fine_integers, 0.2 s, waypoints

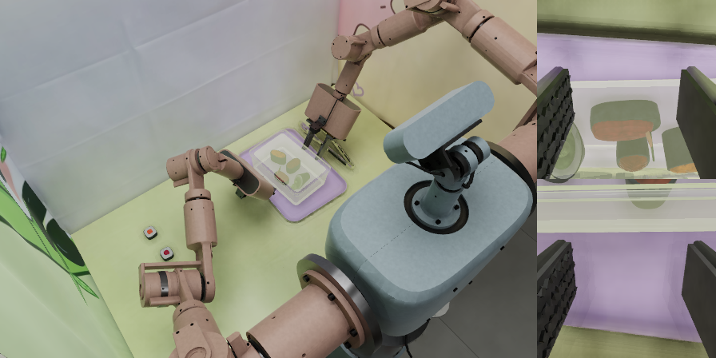R 485 -235 44, -7 49 -87, 100 7 -4, 46. L 475 -51 40, 5 -52 -85, 100 8 2, 45. Camera -147 418 1180, 45 -35 -82, -61 -79 0
48498,-23537,4393,-18476,-19672,-4546,4616,47458,-5150,4011,18230,19628,-5031,4530

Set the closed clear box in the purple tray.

49303,-28125,8955,-17951,-20646,-3417,4622,47364,-5094,3970,18229,19630,-5031,4634
